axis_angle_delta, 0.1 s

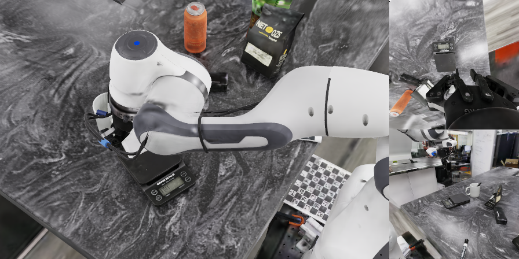R 503 117 216, 16 1 -99, 44 89 8, 40. Camera 60 600 1186, 28 -50 -82, -87 -50 0

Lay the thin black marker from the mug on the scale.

position: 3.7 -2.7 -0.4; rotation: -0.32 -0.19 -0.93 9.5
